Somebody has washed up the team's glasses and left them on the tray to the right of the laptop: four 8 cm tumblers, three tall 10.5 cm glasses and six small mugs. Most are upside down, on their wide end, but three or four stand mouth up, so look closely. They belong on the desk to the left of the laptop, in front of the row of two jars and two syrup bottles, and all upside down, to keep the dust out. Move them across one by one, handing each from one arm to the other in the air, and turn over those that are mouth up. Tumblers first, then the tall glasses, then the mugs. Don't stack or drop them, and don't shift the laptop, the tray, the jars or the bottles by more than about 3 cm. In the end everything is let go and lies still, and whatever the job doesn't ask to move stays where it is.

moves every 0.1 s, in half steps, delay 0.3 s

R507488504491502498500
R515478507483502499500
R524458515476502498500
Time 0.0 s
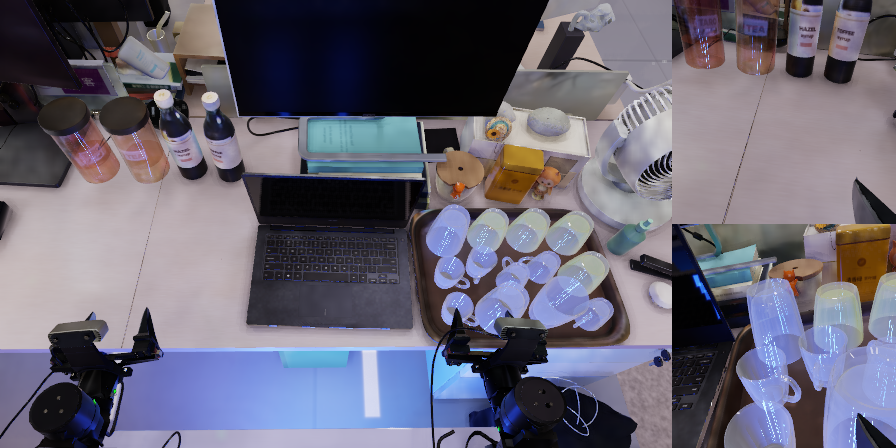C559 R567683314498521598599517498088 L415682315498519598599490504088

R526452519470502496500
R529450524465500495500
R532454524460500495500
R535456524460500495500
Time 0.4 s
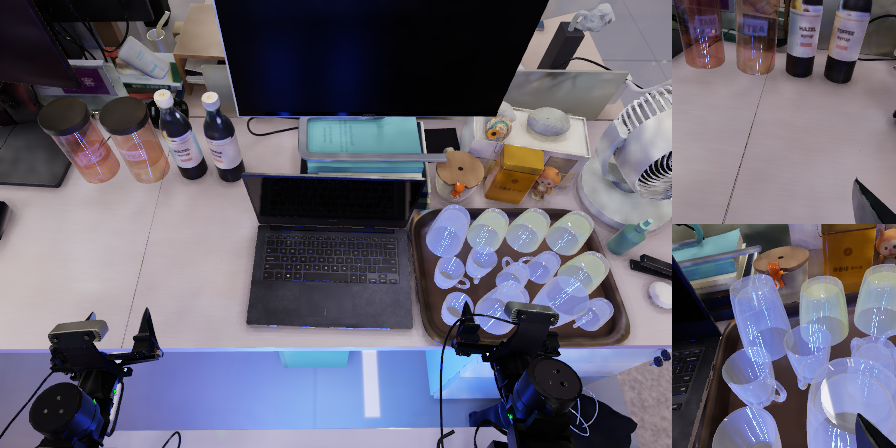C559 R571678316501534594598516493088 L415682315498519598599490504088

R535458521461498496500
R535460521461498496500
R535460521460498498500
R536458519460498498500
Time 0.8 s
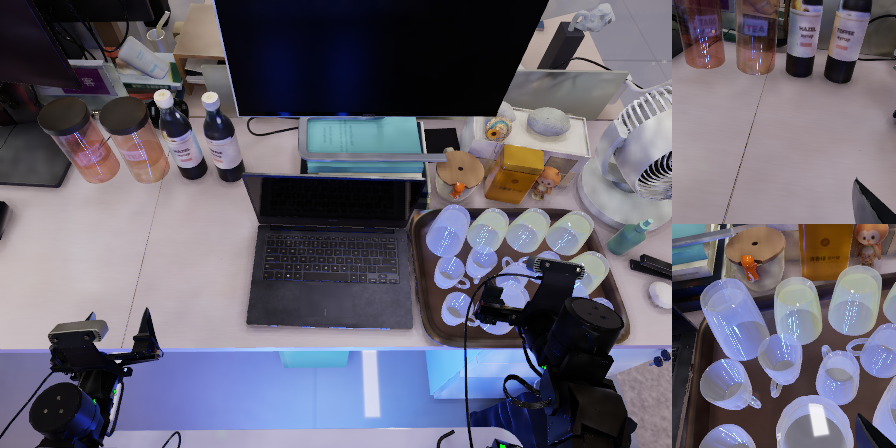C559 R578668322505556583599511487088 L415682315498519598599490504088

R538460516460500498500
R538462514461500496500
R537464512461500496500
R530472507467498499500
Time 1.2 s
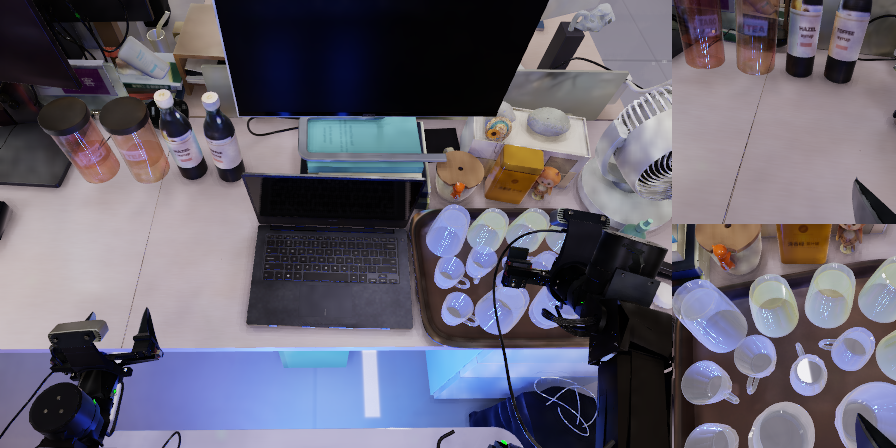C559 R586659328505574567599506485088 L415682315498519598599490504088

R524478502472498500500
R512490495482498500500
R502498491492498501500
R496498492
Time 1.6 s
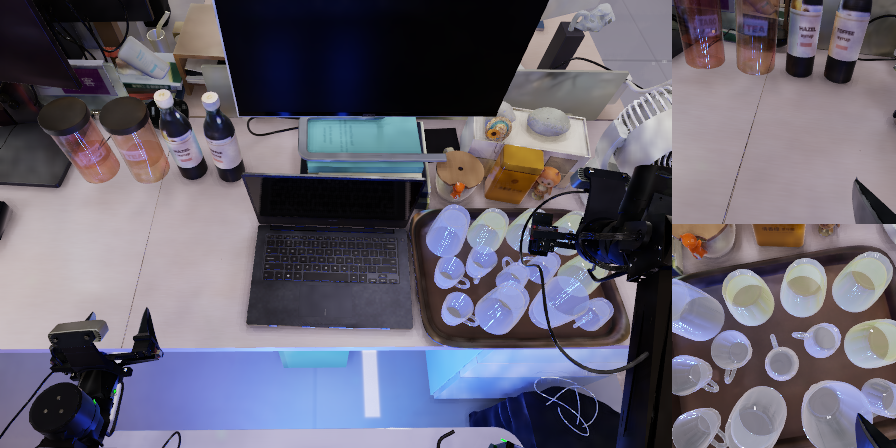C559 R593651332507587550599501484088 L415682315498519598599490504088

R497496495
R498498496
R498498496
R497498497
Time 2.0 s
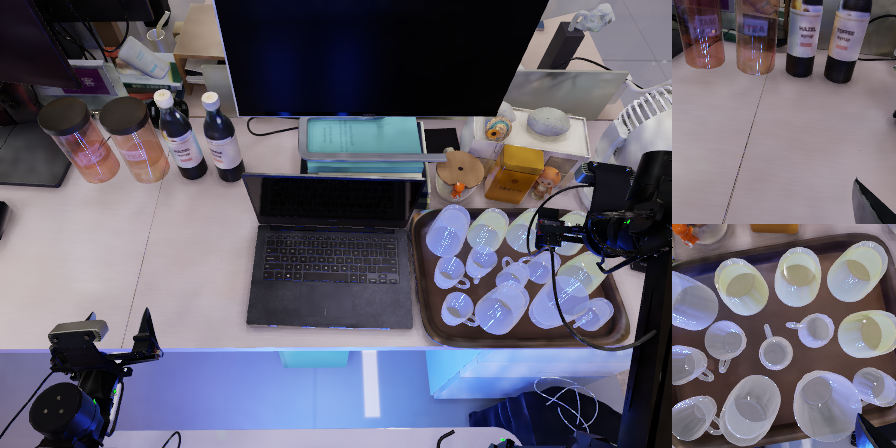C559 R594651332507589545599501484088 L415682315498519598599490504088

R497498497
hold
hold
hold
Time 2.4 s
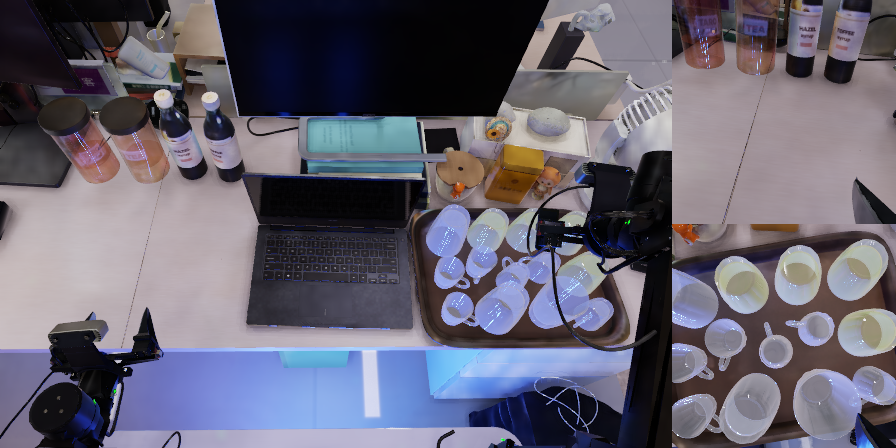C559 R594651332507589544599501484088 L415682315498519598599490504088

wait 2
R515514504495508503494
R531528510488516505494
R545542514482526509500
R554548514480530509500
R557548513480532509500
R557550513480532509500
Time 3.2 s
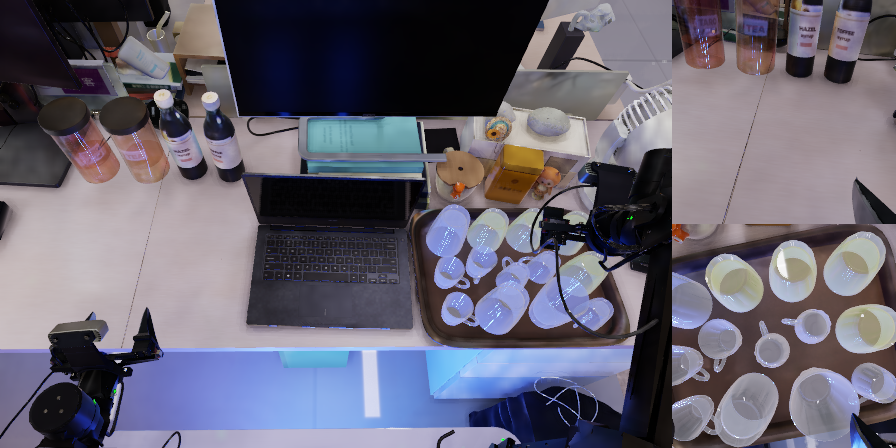C559 R597654333506591540598502480083 L415682315498519598599490504088

R556550510480532509500
R556552510480532509500
R555552509480532509500
R553550508480532509500
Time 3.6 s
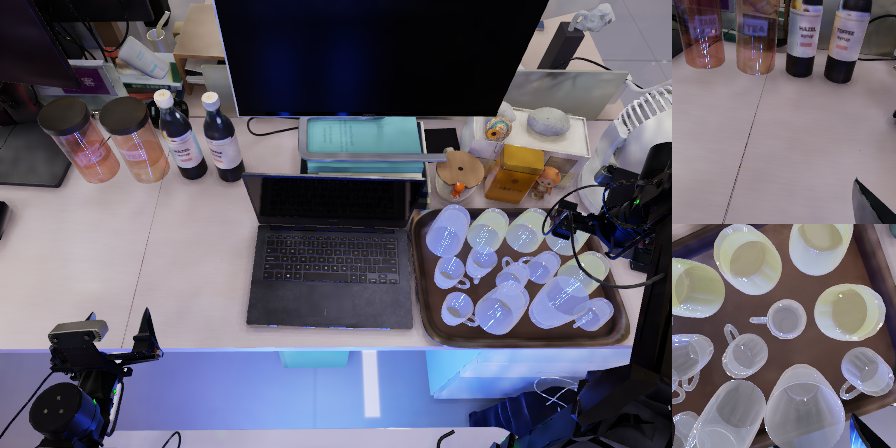C559 R607663336506596527592505462082 L415682315498519598599490504088

R549546504481530507500
R544544503482528506500
R536536501485524506500
R531532500486520504500
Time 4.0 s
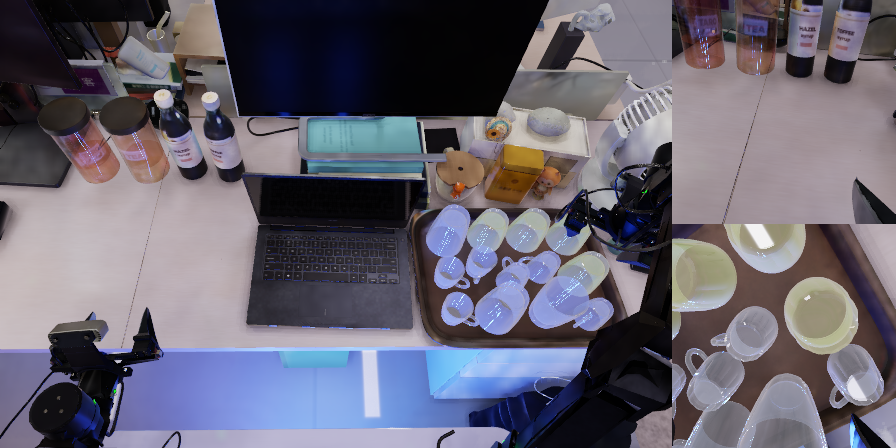C559 R617672339504599514583504445082 L415682315498519598599490504088

R525526498489516504500
R523524498490514502500
R518518497492512501500
R515516497492512501500
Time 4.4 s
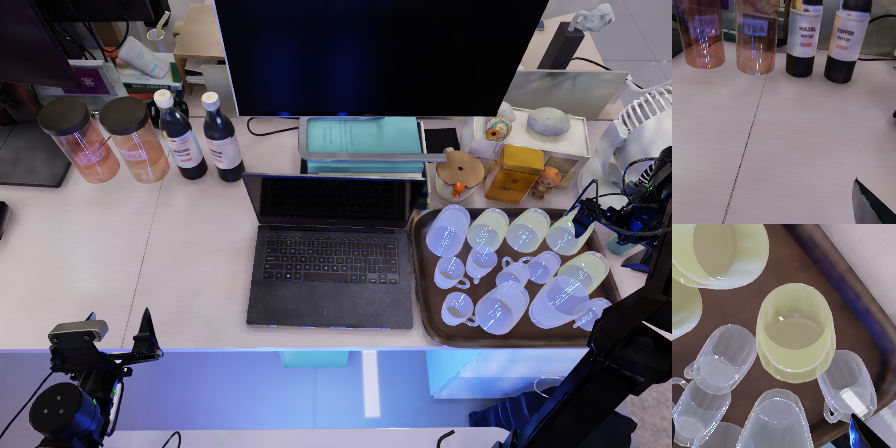C559 R624679340501600506576503435082 L415682315498519598599490504088

R514514496493510502500
R512514495493510502500
R512514495494508501500
R511514496494508501500
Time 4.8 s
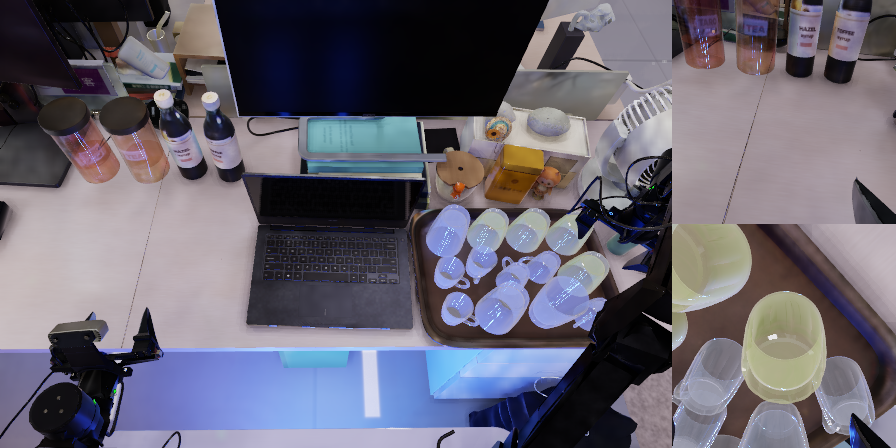C559 R627682341500600503571502430082 L415682315498519598599490504088

R513512497494508501500
R514514496492508501500
R508510494493506499500
R505506491496504499500
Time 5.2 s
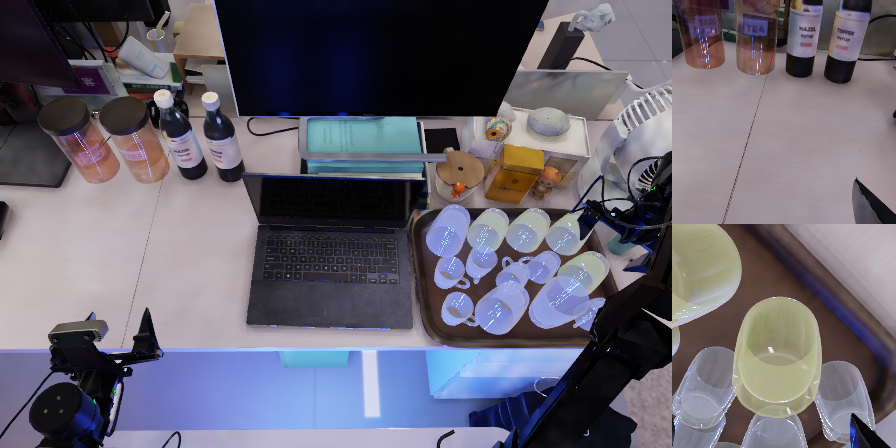C559 R629684342499600501569501427082 L415682315498519598599490504088

R504502493
R504500495
R503498497
R503498497
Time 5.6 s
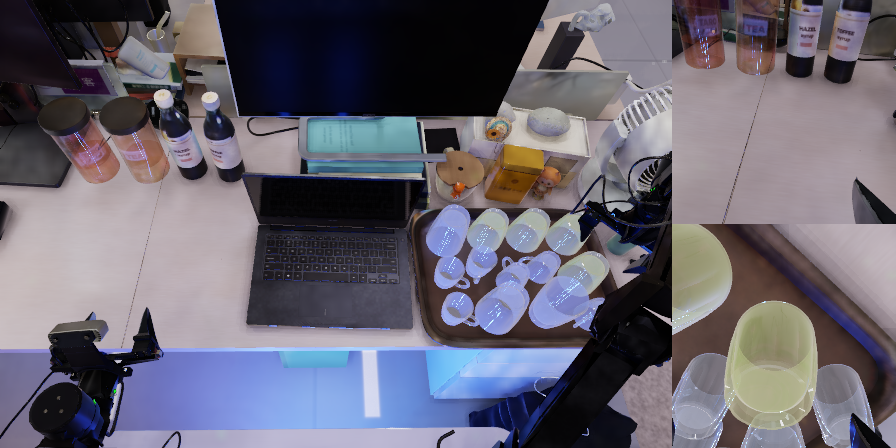C559 R630686341498600499567500426082 L415682315498519598599490504088

R503498497
R501498496
hold
hold
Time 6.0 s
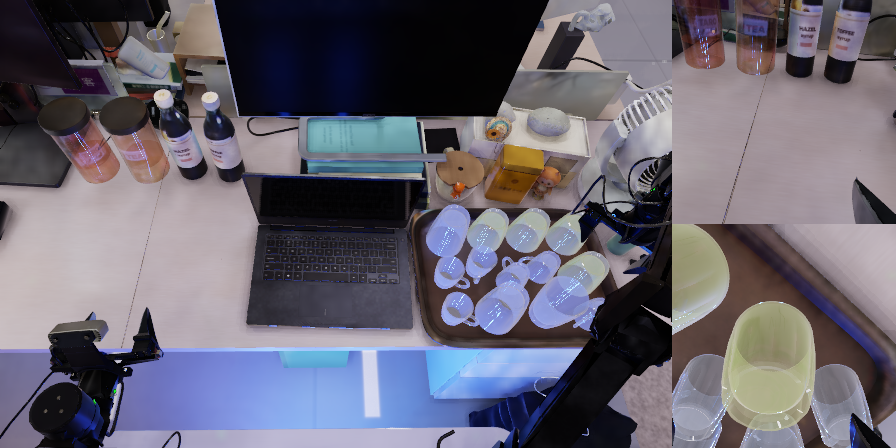C559 R630686341499600498567500426082 L415682315498519598599490504088

hold
hold
R500514500 L506498499500502500500
R497528497 L512496502499506502500
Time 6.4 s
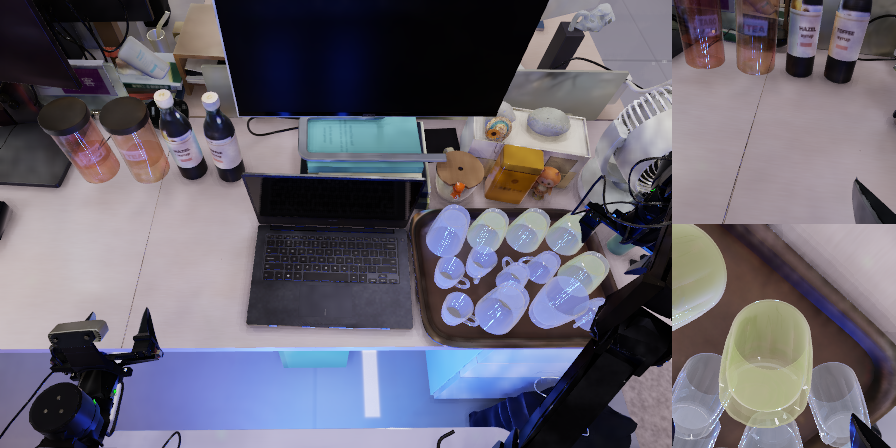C559 R630686341499600498567499425082 L415682315498519598599490504088

R497536500 L514494502499506502500
R499536504 L517486501500508503500
R501532506 L519480503502510504500
R500528503 L520482504502510504500
R500520503 L526482503502512504500
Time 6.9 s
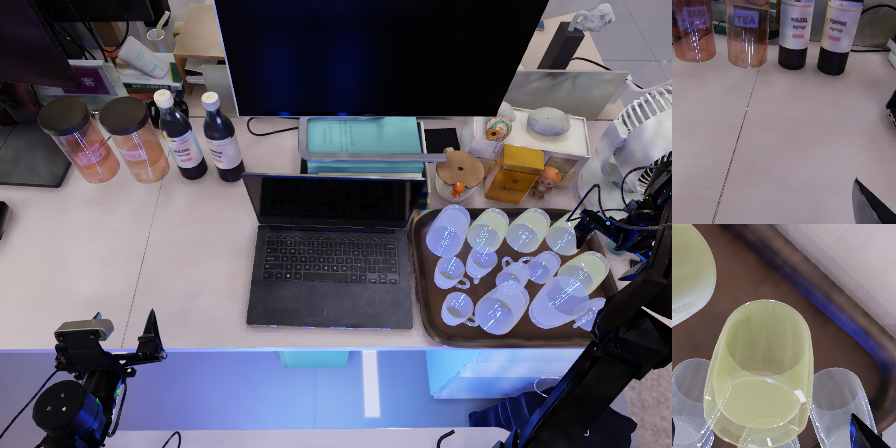C559 R629691340499600497566499425082 L418683315502522598599490500088

R499514504 L527482502503512503500
R499506504500500500460 L529480503505512504500
R499502502500500500460 L527482505505512504500
R499500502500500500460 L527482505505512504500
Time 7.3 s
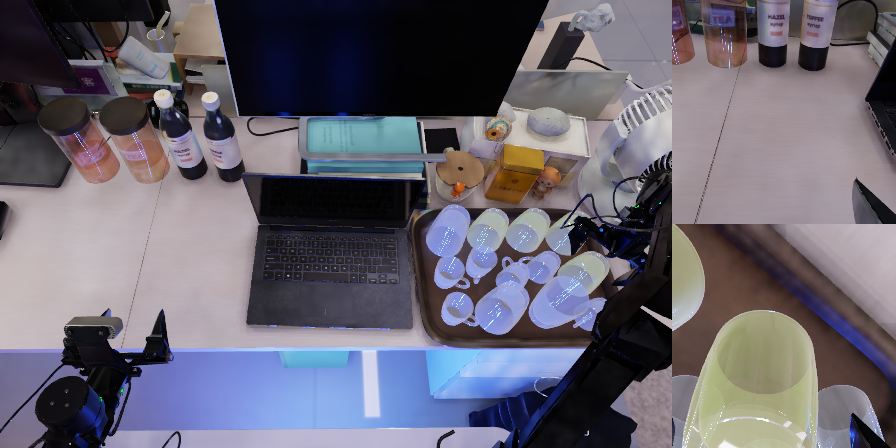C559 R629696340499600498566499425082 L422682315508523597599492493088

R499502502499500502460 L529482503505514504500
R499490502499500502460 L530482504505514504500
R497478500499500502460 L532482503505514504500
R496462499 L532482503506514505500
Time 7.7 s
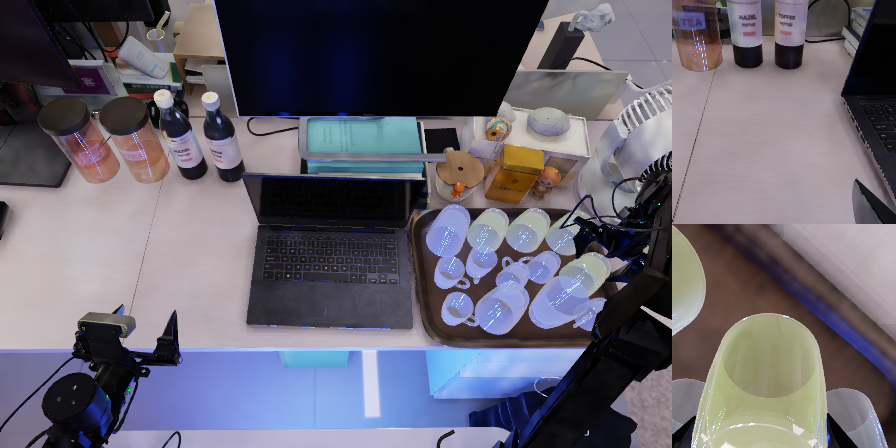C559 R630697340499600498566499425058 L428681316516524596599494485088

R496452499500500500490 L532482503506514505500
R491442498501500498490 L532484503506514502500
R487436497501500498490 L529482503506514502500
R476440501501500498490 L530482502506514502500
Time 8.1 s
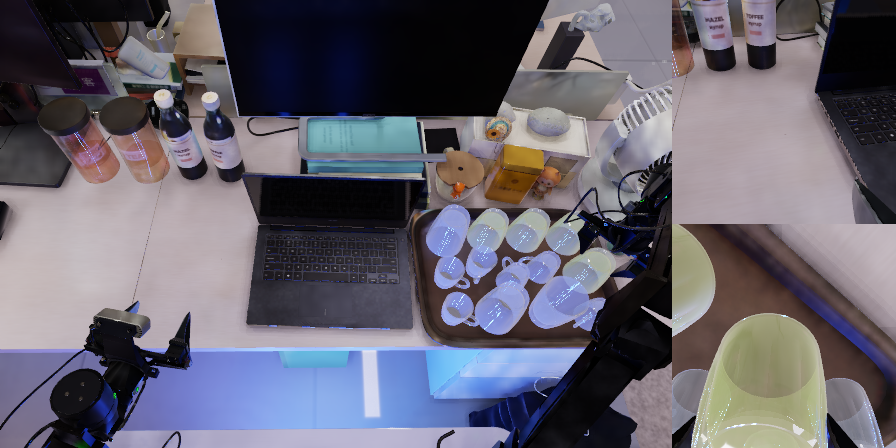C559 R630691341499600498566499425058 L434681316525525594597496475088

R465446505504500498490 L533482501506514502500
R447456508 L534484503506514502500
R440456513506500499490 L532484503507514504500
R432466513 L532482503507514504500
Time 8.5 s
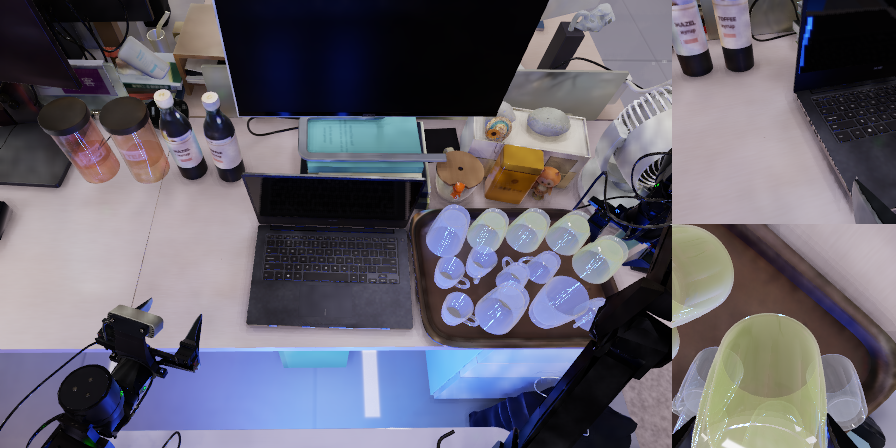C559 R628680341501600500565499424058 L439681316532525591594499467088

R427476512 L533482501507514501500
R425484508502502501490 L533482501507514501500
R425488505 L533482501506514502500
R427488504503504503490 L534482500506514502500
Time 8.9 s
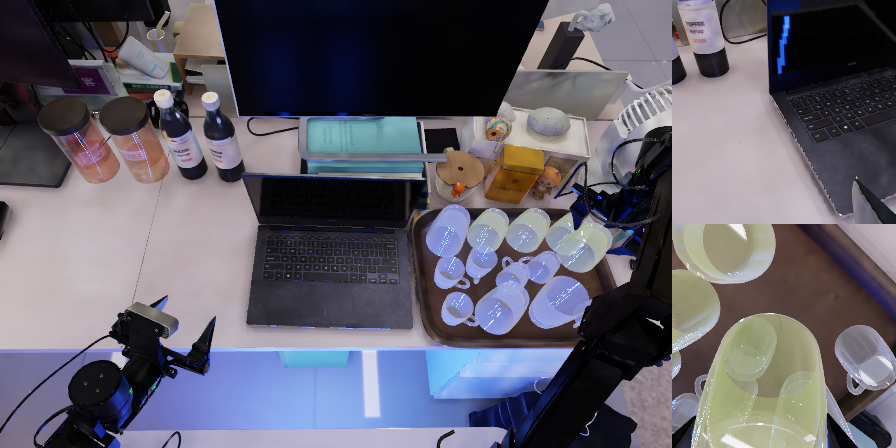C559 R617674344502600502566500425058 L445680316539525588591501459088

R428490502 L534482500507514501500
R428492500 L533484501507514501500
R425492500 L533484501507514501500
R426494498 L534482500507514501500
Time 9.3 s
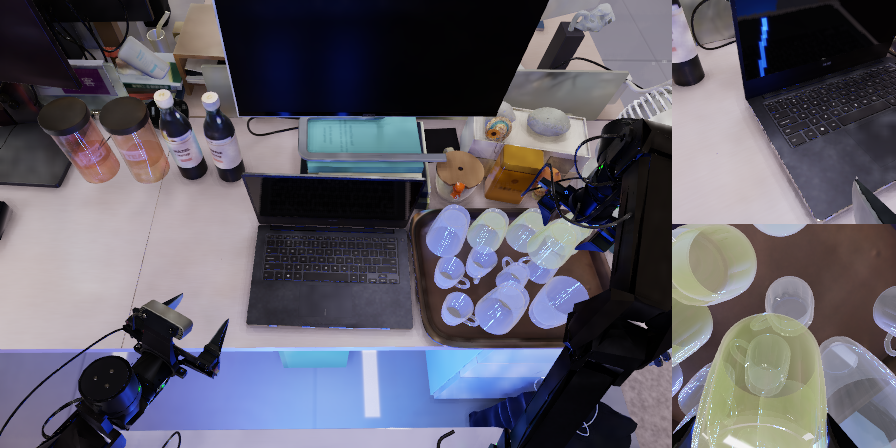C559 R602672344501600502565501424058 L451680315546525585587503451088

R426496495502502501490 L534482500506514502500
R428496492 L533484501506514502500
R428496492500502503490 L530486502507514501500
R428498492 L528484500506512499500
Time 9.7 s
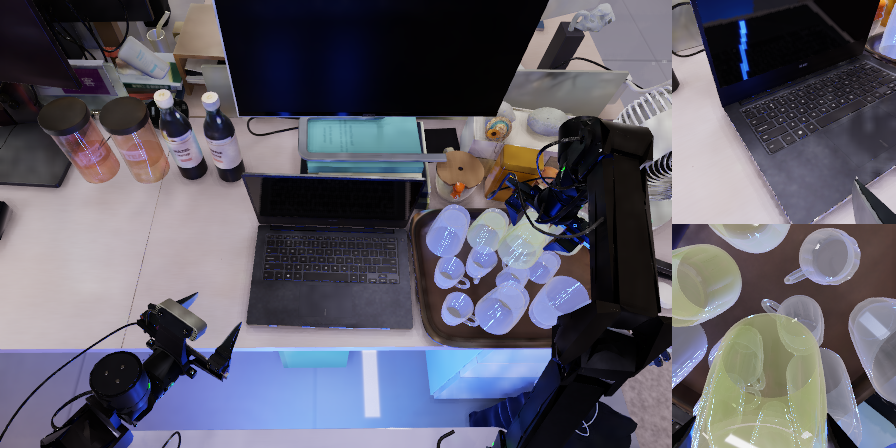C559 R588671343501600502565501424058 L457680315553526581583506444088

R425498490 L527482499506512499500
R425498490 L524484499506510499500
R428498490502504501490 L523486501506510499500
R429500488 L523486501506508499500
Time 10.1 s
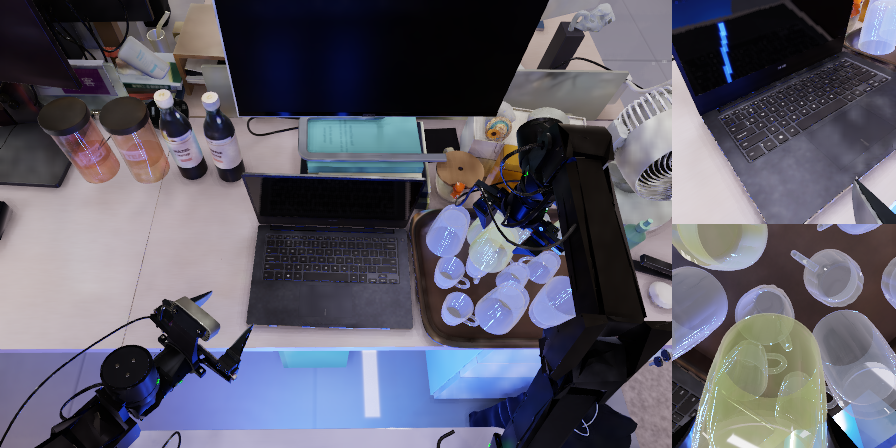C559 R574671342500600502565501424058 L462680315558527577578507438088

R428500487502504501490 L521484499506508499500
R426500488 L517486501506508499500
R428500490503502503490 L517486501506508499500
R429500488 L518486500506508499500
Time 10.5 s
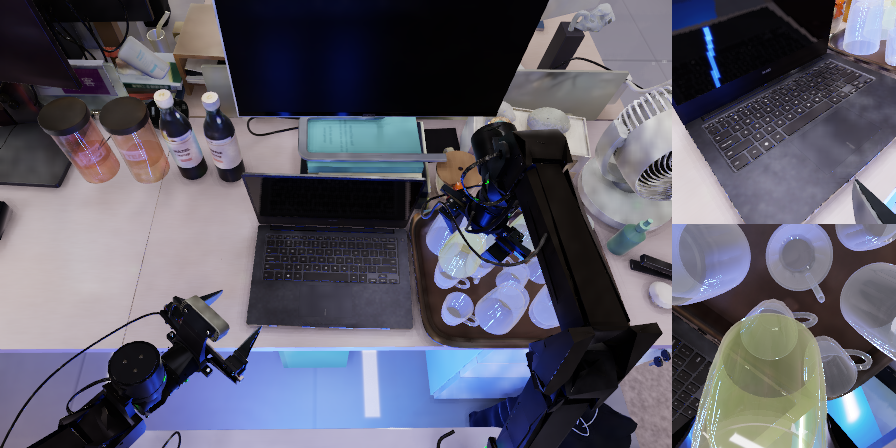C559 R559671339500600502565501424058 L466680314562527574574509434088

R428500487 L517486501506506499500
R428502487502502504490 L514486502504506498500
R429502485 L514486502504506498500
R428504487 L514488502504506498500
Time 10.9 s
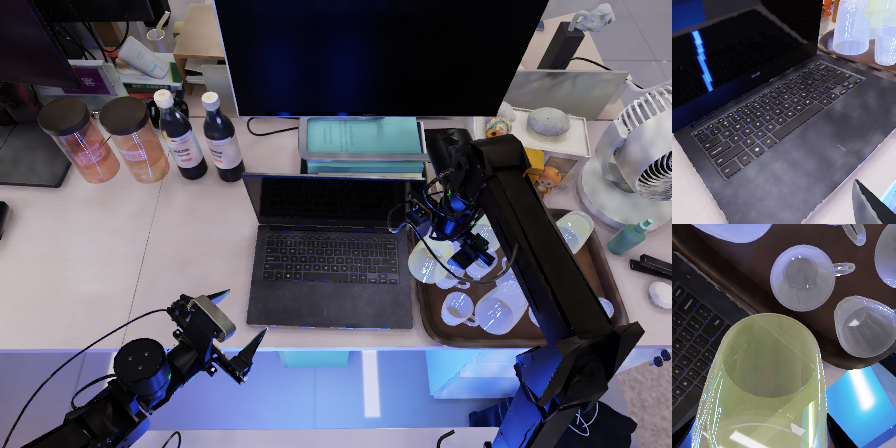C559 R545671336499600502565503424058 L468680314565527571572510431088

R426504485500502503490 L513488500506504499500
R425506487503504503490 L513486500506504499500
R425504487 L512486502504504498500
R425504487503502503490 L509488502
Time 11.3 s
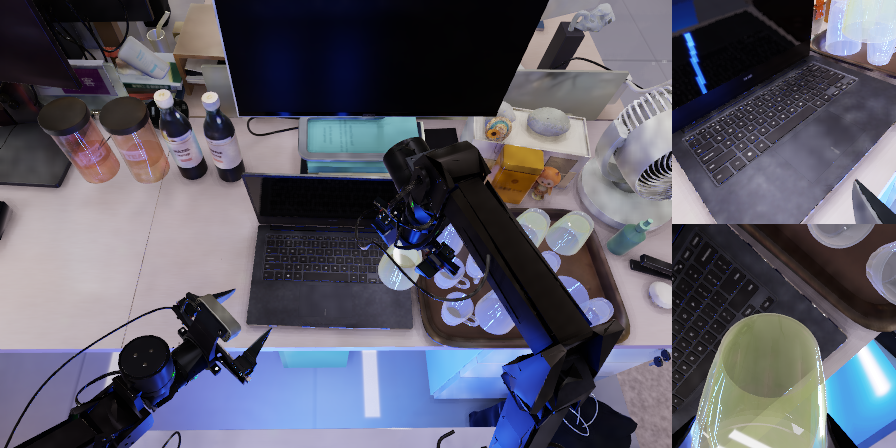C559 R531671333498600503565504424058 L470680314567527569570510429088

R428506490 L509488502504504498500
R429506488503502503490 L509488502504504498500
R428506487 L510486501504504498500
R433504486503504503490 L510486501504504498500
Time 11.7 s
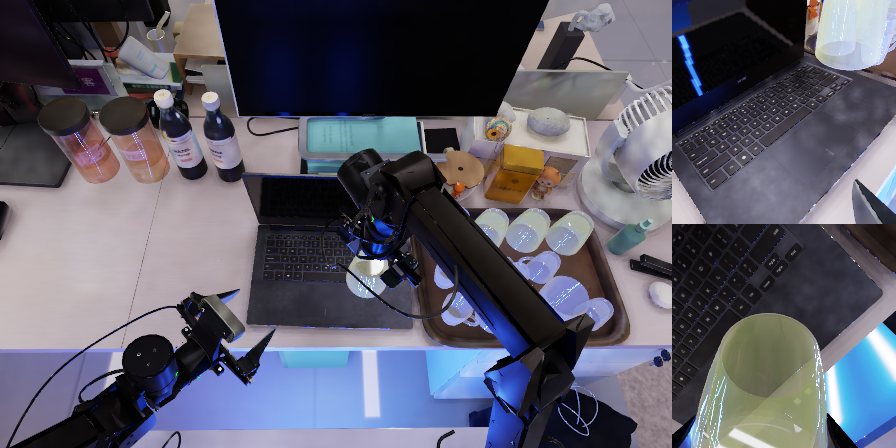C559 R517672330496600504564506424058 L472680314568527568568511428088

R439504489 L510488501504504498500
R450504492503502503490 L510490501504504498500
R458506491 L512488502504504498500
R465504495 L512486502504504498500
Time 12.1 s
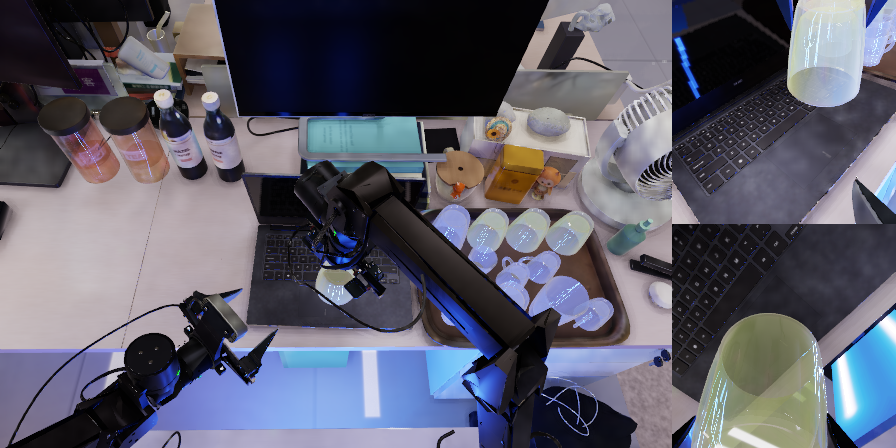C559 R504673327495600506564508423058 L473680314569527567567511427088

R468502497 L510486501506504499500
R475502495503502500490 L510488501506504499500
R481504495 L510490501504504498500
R481502497 L510488501504504498500
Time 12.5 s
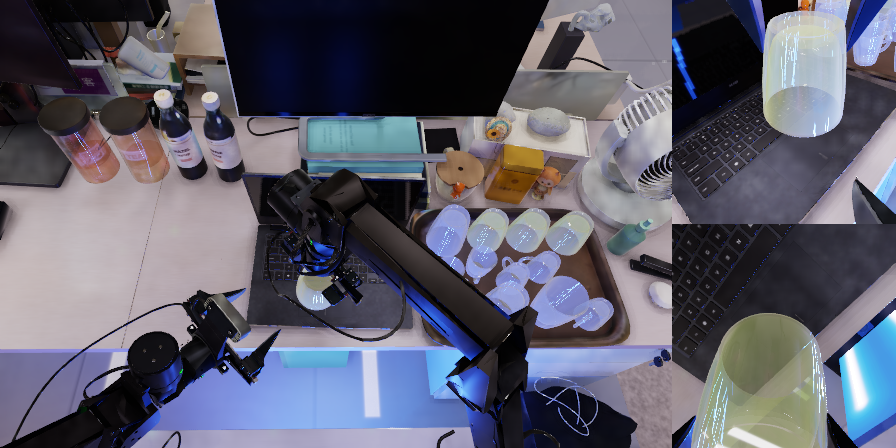C559 R496674325494600507563509423058 L474680314570528566566512426088

R483502499 L510486501504504498500
R486502498 L510486501504504498500
R485502496502500501490 L510490501504504498500
R487504497 L507490501504504498500
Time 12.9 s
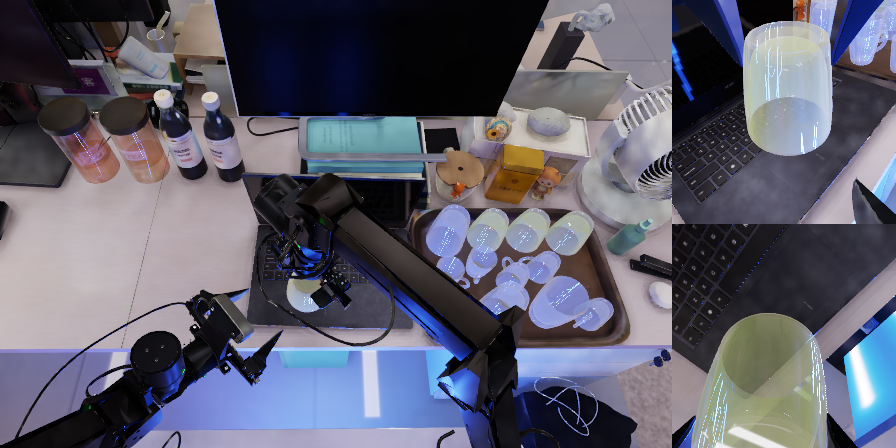C559 R492674324494599508563510423058 L475680314570528565565512425088

R483504499 L506488502
R487502500 L504488501
R494502501 L504488501
R499500502 L504488501
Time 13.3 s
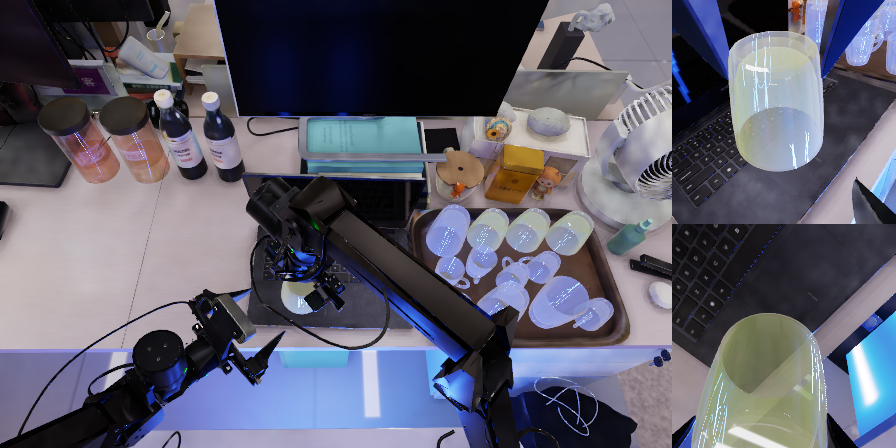C559 R490674323493599508563511423058 L476680314571528564564513424088

L504490501
L502494501
hold
hold
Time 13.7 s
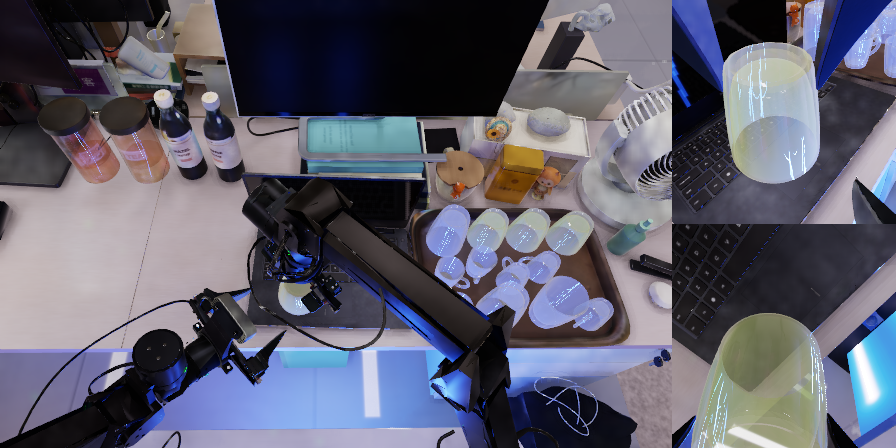C559 R489675323493599508563511423059 L476679314572527564563513424088

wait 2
L512502510498500499500
L526504519497500497500
L535506529497500495500
L542506535495498493500
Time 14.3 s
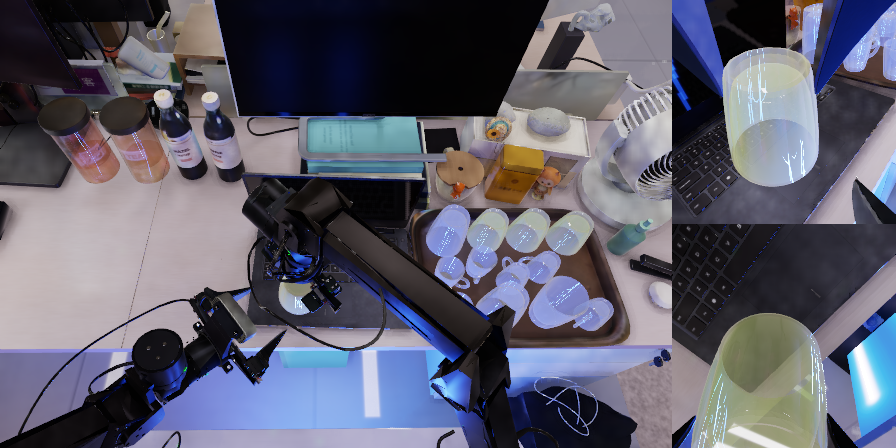C559 R489675323493599508563511423059 L477678314572526564563513423088

L540506536497498495500
L537506536
L530508530
L525508526
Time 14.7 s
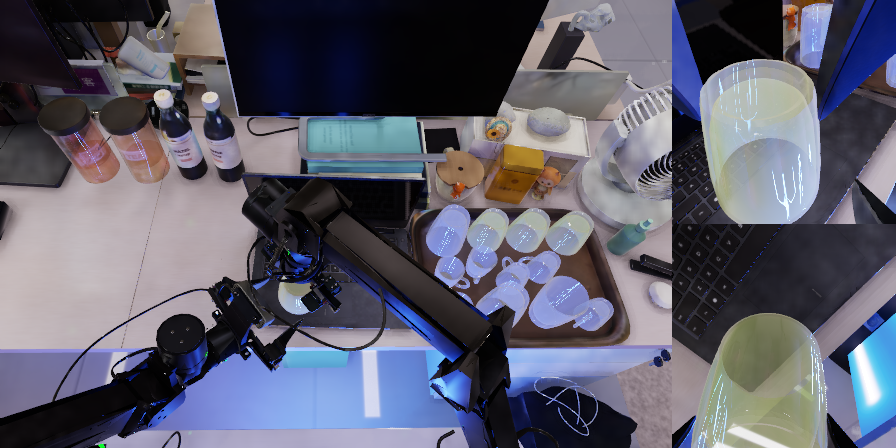C559 R489675323493599508563511423059 L484680320573527563563511423088

L517506520
L513504513
L505502507498498499460
L499502504498498499460
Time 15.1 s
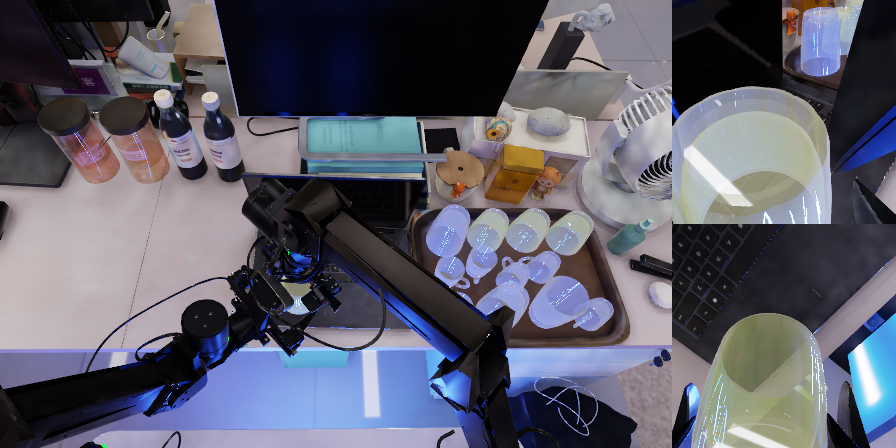C559 R489675323493599508563511423059 L490682325573526563563510423088

L497502503498498499460
L500502500498498499460
L500502500498498499460
L497504500498498499460
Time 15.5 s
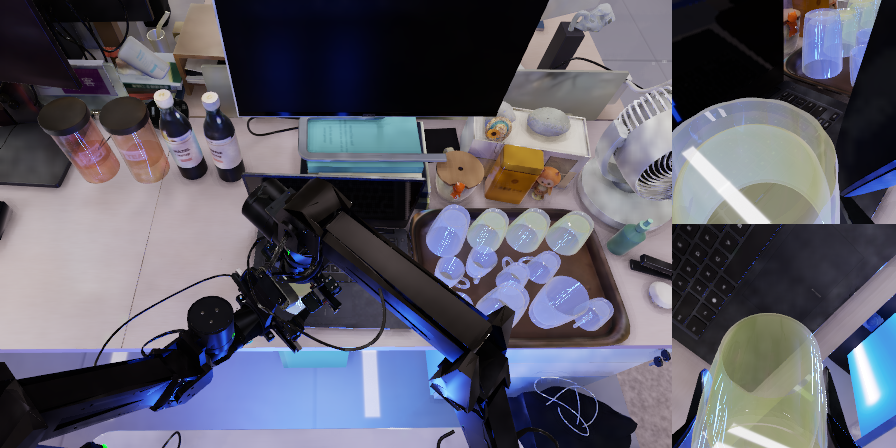C559 R489675323493599508563511423059 L491682326573526563563510423066

R497500500500500500525
R497498500500500500525
R500498500500500500520
R503502497 L502494501
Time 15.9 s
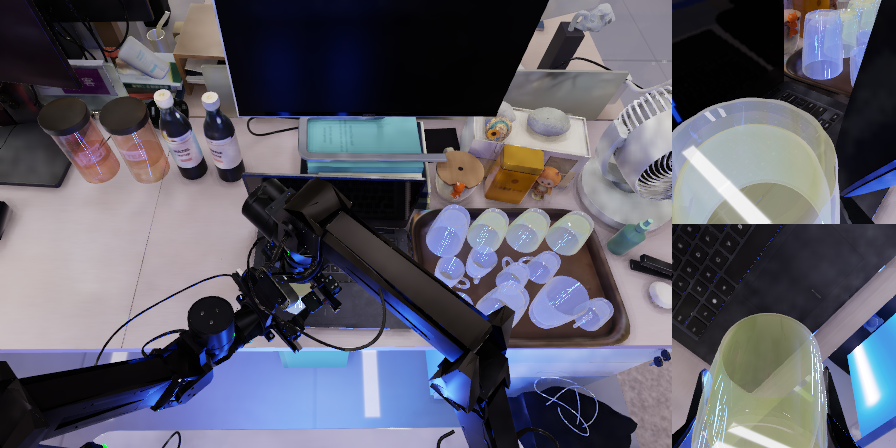C559 R489675323493599509563511423060 L491682326573526563563510423066

R504488495 L491490492
R505474494 L480486483
R517462496 L466486482
R527460496 L457490483500496500490
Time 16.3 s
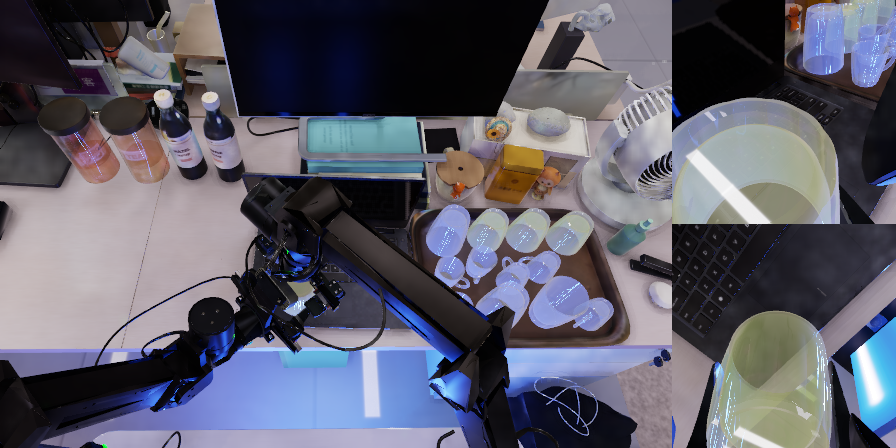C559 R488674324492599509563512423082 L491683326573527563564509423066

R547466506 L449496505500490500490
R562474513495500496500 L447500523497486500490
R572480516 L444502542497482500490
R574482515497496497500 L449504549497482497490
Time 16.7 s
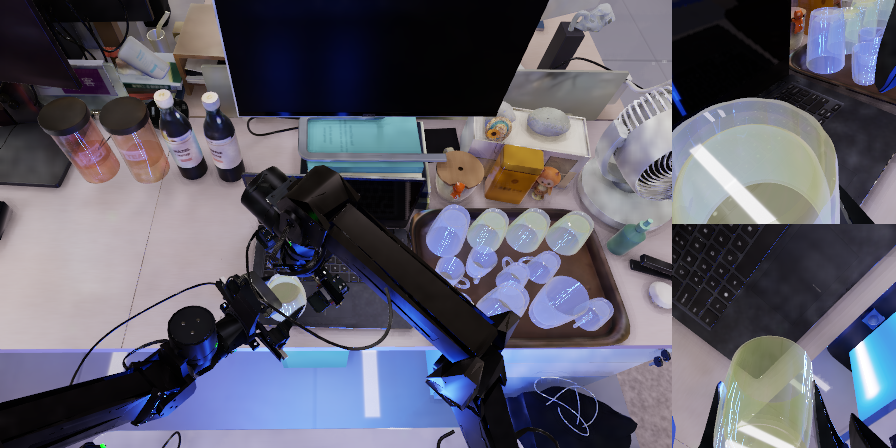C559 R490667323492599509562512423082 L484681323572526565565509425066

R572488516 L454506555497480497490
R570494516497496497500 L457502561500480497490
R568498518 L459496562501480496490
R570498519496496499500 L458496564500480497490
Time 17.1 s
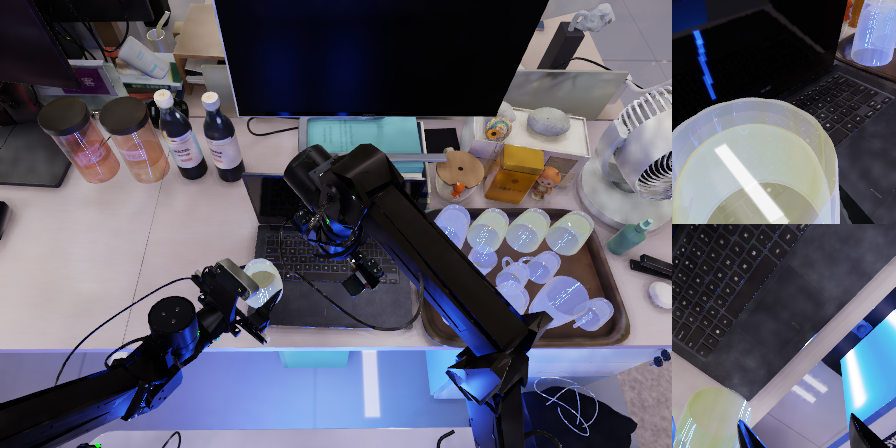C559 R504663328494600508561510421082 L473683331562528573575507434066

R568498518 L459498565500480497490
R570500516 L456500565500480497490
R570502516498496499500 L456504565500478497490
R567502519 L456502565501478498490
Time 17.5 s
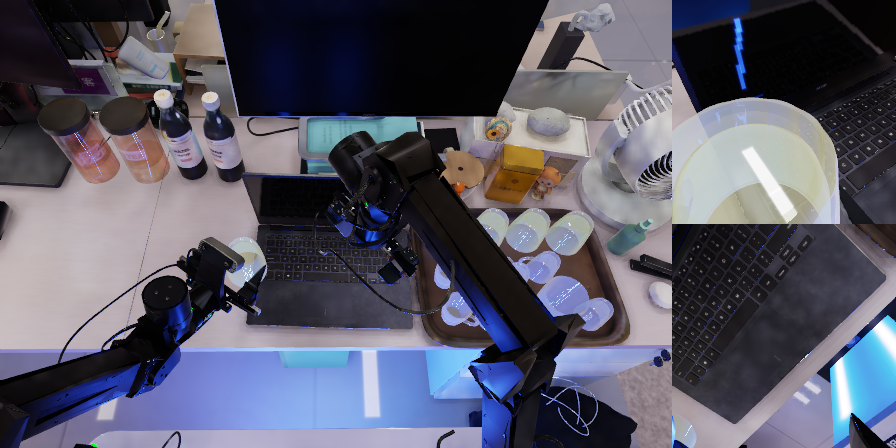C559 R517663332496600506562507422082 L465684343552529580583505444066

R567504519 L456500565503480497490
R567504519500494500500 L456500565503480497490
R567506522 L456500565501478498490
R566508521 L456502565501478498490
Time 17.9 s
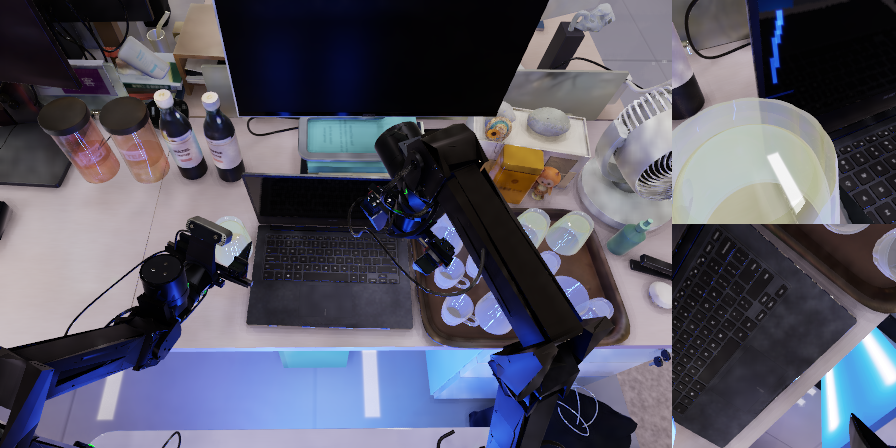C559 R531664335497600504562505422082 L457686355541531586590503456066

R565510522500496500500 L456504565500478497490
R563510524 L455510564500480497490
R564514527498494499500 L456510565500480497490
R563518531498494499500 L458514564500480497490
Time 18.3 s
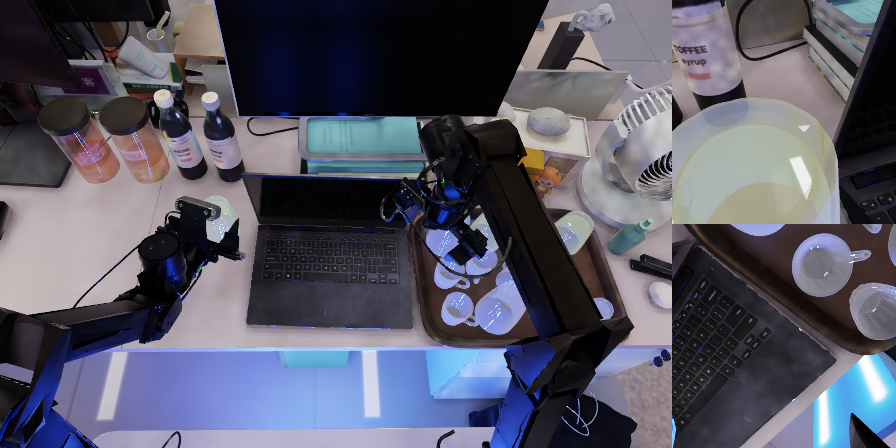C559 R545666340497600504562505422082 L449688367529531591595502469066

R560520534 L457518561500480497490
R559520536500496497500 L457526558500480497490
R556524539 L466534547501482498490
R556526539500496497500 L474538538503486500490
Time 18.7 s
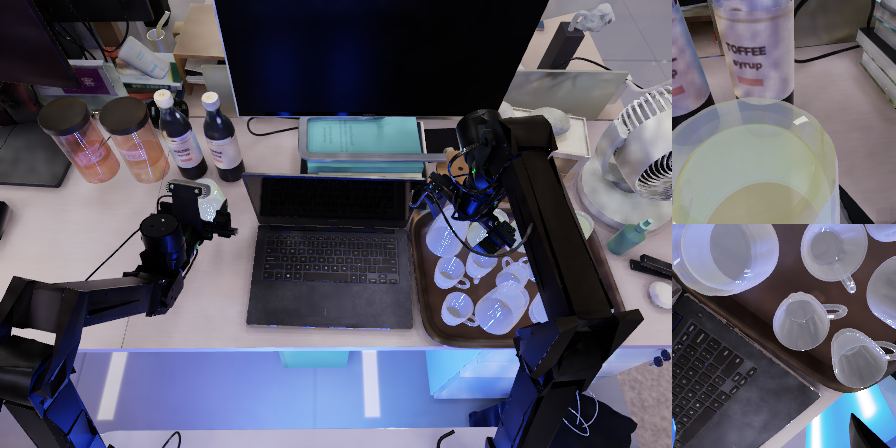C559 R557669345498600503563504422082 L442692379518531593598500481066

R556528539499496494500 L486536523503494500490
R556528539499496494500 L490530512
R549526535499496494500 L495518506
R544526531 L498508506
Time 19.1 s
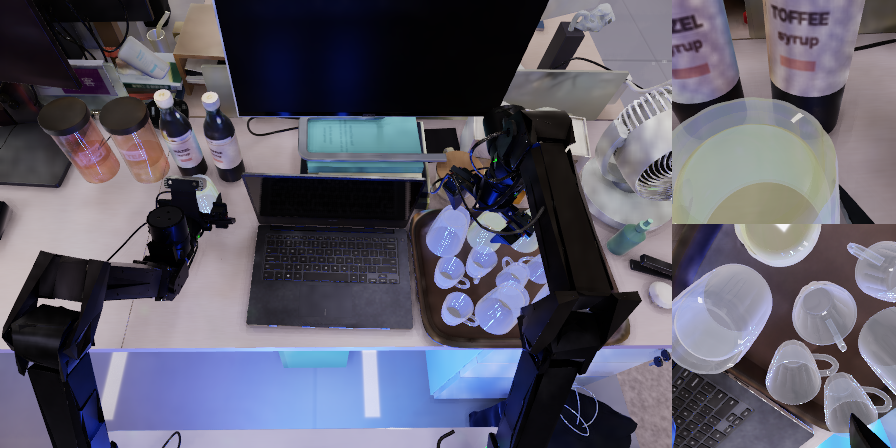C559 R568674352499600502564502423082 L436701387509533594600500491066

R537522528 L499504504503498500521
R529518524500496497500 L499502502500498500521
R526514519 L498502499500500500517
R523514514 L498506499
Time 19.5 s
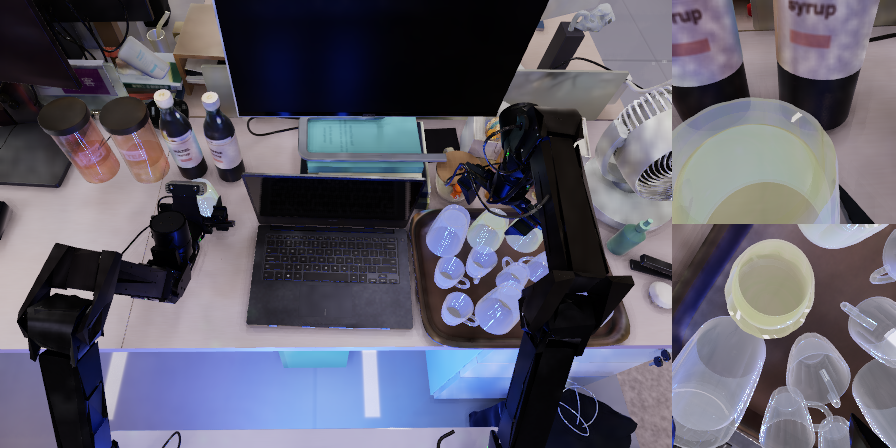C559 R577679358502600502564500423082 L435705388508531595600500492067

R519512508 L499498486
R516510506500498497500 L499492473
R512506507 L498478465
R512506507 L495470465
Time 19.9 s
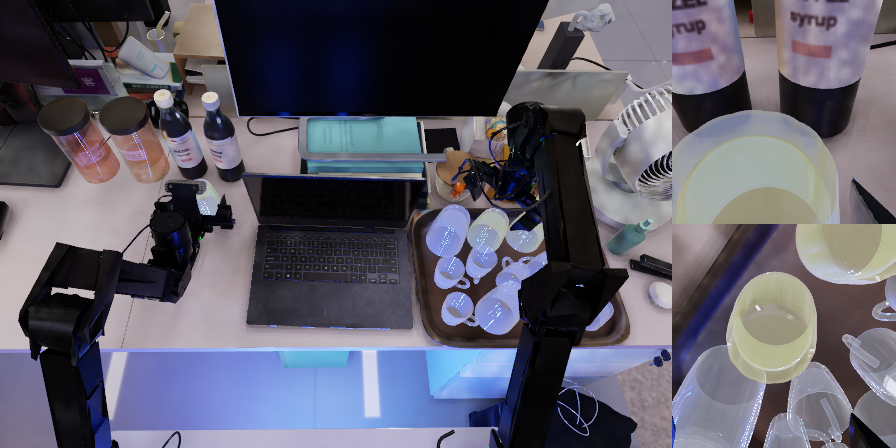C559 R581683362503600502565500424082 L435704388508530595600499492085

R509506505 L496478468
R509504505 L497486472
R507502504 L498492477
R506502502 L498494480
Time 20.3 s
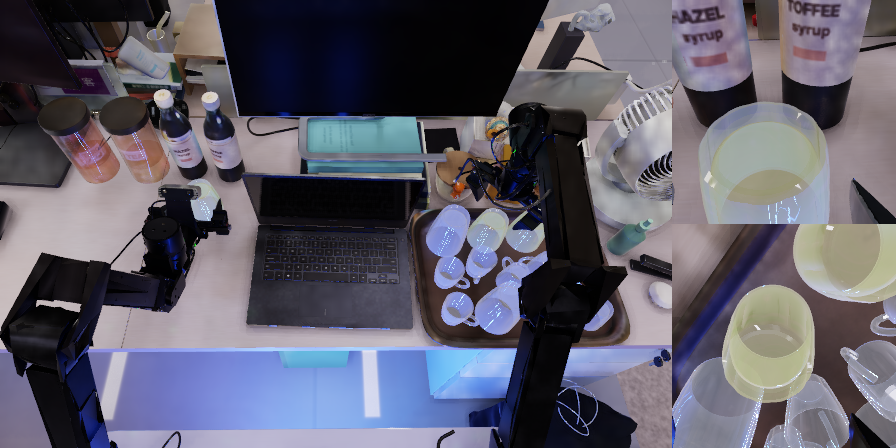C559 R583684363504600502565499424082 L434699382508530595600499492085

R507502504 L498494483
R506504502 L497494485
R506502499 L497498487
R509504502 L499502492
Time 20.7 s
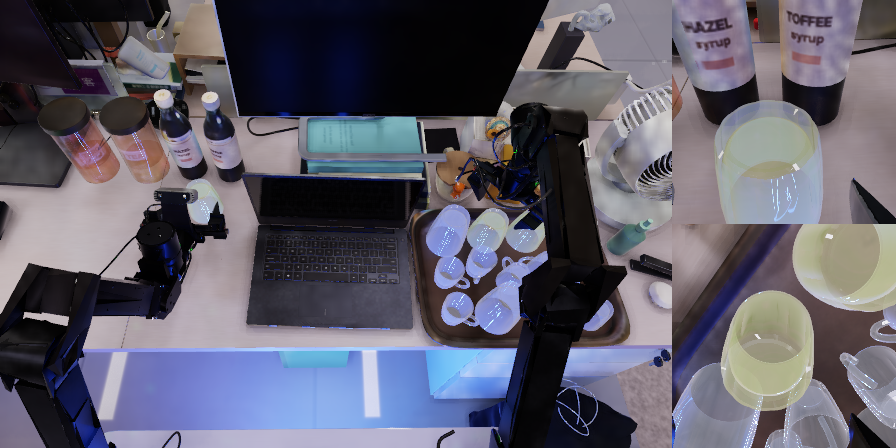C559 R584684364504600502565499424082 L434697379508530595600499492085

R512506505500498497500 L499504494
R509506505 L498504496
R506502502 L498504496
L498504496
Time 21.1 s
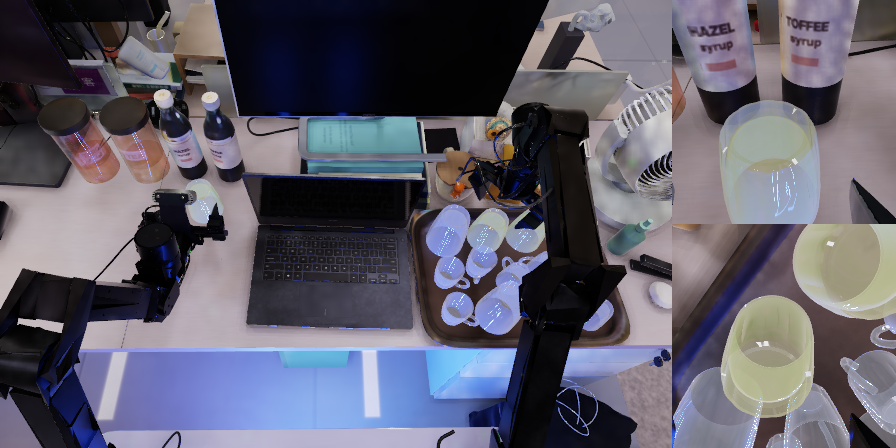C559 R585685365504600502565499424082 L434696377508530595600499492085

L498502499
hold
hold
hold
